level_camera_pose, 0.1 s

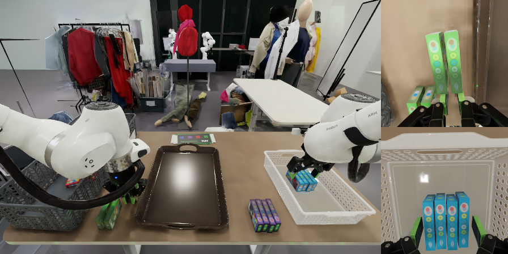R 433 491 468, 1 99 17, 100 -1 2, 80. L -203 497 368, 0 100 3, 100 0 -1, 14. Camera 532, 0 51 86, 100 0 0
R608623367501599517600499502080 L449624342500600503600500499014

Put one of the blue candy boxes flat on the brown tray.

R608623367500599517600500502063 L449619342500600503600500499018
